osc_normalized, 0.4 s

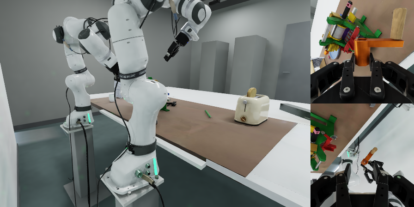R 328 -199 384, -49 40 -77, -77 -61 17, 48. L 150 -27 259, 73 18 -66, -50 -51 -70, 31. Camera -346 -914 327, 62 75 -22, 77 -64 0

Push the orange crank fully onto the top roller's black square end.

[-0.142, 0.276, -0.028, 0.036, 0.185, -0.263, -0.08, 0.066, 0.131, 0.118, 0.037, -0.128, -0.027, 1.00]
